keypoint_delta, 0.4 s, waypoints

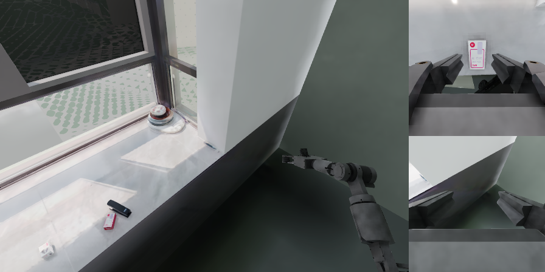R 452 733 648, 0 65 76, 100 -3 2, 74. L -693 918 117, 0 100 -2, 73 1 68, 53. Base. Camera 970, 1 68 74, 100 -1 0

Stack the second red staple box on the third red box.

R500500500500500500500500500 L501525499503499504497499498
